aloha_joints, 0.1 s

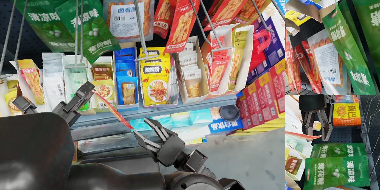R joints 87 -32 -16 -142 -21 -37 24, 158 -171 230, 72 70 0, 70 -72 -1, 38. L joints 21 36 -42 -147 78 -9 17, 288 -23 244, 75 -66 2, -17 -17 97, 45. Camera 63 -156 753, 35 -4 -94, -10 -100 1
[0.369, 0.626, -0.737, -2.565, 1.362, -0.155, 0.294, 0.42, 1.514, -0.565, -0.284, -2.480, -0.367, -0.652, 0.424, 0.36]

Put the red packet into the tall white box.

[0.387, 0.724, -0.681, -2.612, 1.281, -0.159, 0.302, 0.00, 1.514, -0.565, -0.284, -2.480, -0.367, -0.652, 0.424, 0.37]
